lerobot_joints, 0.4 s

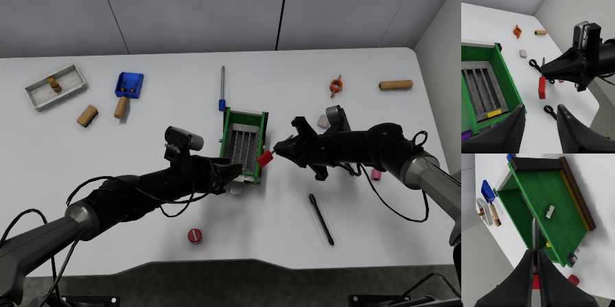R joints 10 94 -49 70 40 -3, 327 -102 149, 34 69 -64, -53 -42 -74, 4. L joints -34 87 -39 61 -26 -82, 274 7 184, 41 -81 -43, -54 -59 60, 33. Camera 9 2 853, 40 0 -92, -1 -100 -1
{"right_j1.pos": 9.8, "right_j2.pos": 93.5, "right_j3.pos": -49.4, "right_j4.pos": 70.3, "right_j5.pos": 40.2, "right_j6.pos": -2.9, "right_grip.pos": 4, "left_j1.pos": -33.7, "left_j2.pos": 86.9, "left_j3.pos": -38.9, "left_j4.pos": 60.8, "left_j5.pos": -26.0, "left_j6.pos": -81.8, "left_grip.pos": 33}

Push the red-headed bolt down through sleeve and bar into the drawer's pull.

{"right_j1.pos": 12.5, "right_j2.pos": 91.8, "right_j3.pos": -50.6, "right_j4.pos": 74.6, "right_j5.pos": 39.6, "right_j6.pos": -7.8, "right_grip.pos": 0, "left_j1.pos": -33.7, "left_j2.pos": 86.7, "left_j3.pos": -39.6, "left_j4.pos": 59.8, "left_j5.pos": -25.4, "left_j6.pos": -80.6, "left_grip.pos": 33}
